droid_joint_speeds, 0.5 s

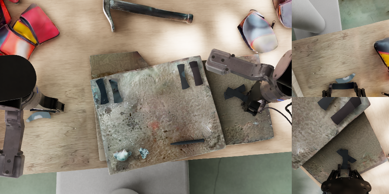R joints 75 72 -109 -112 41 55 26, 301 -301 28, 2 4 -100, 89 -46 0, 19. L joints -87 48 126 -112 34 -20 -52, 291 184 12, 0 0 -100, 11 99 0, 62. Camera 151 -7 857, 19 -6 -98, -2 -100 6

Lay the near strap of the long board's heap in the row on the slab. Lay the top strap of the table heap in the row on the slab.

[0.05, 0.03, 0.01, -0.05, -0.02, 0.04, 0.05, 0.92, -0.05, 0.03, -0.02, -0.04, -0.05, -0.02, -0.04, 0.21]
